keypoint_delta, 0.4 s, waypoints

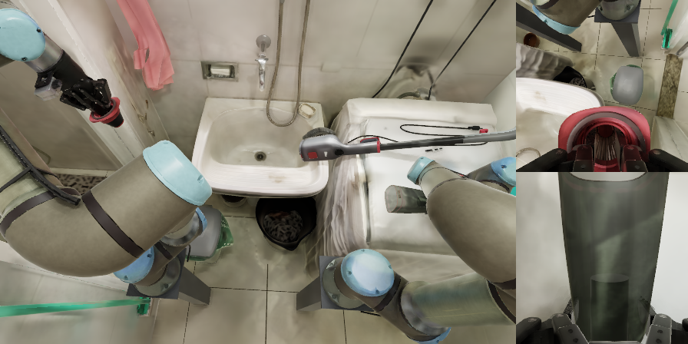R 605 905 374, -9 99 14, 6 -13 99, 65. L -408 589 510, 30 95 -2, -95 30 -7, 23. Camera 1857, 1 88 48, 100 -1 0

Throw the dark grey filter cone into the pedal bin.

R499508499499503478502497522 L500500500483506498517495501
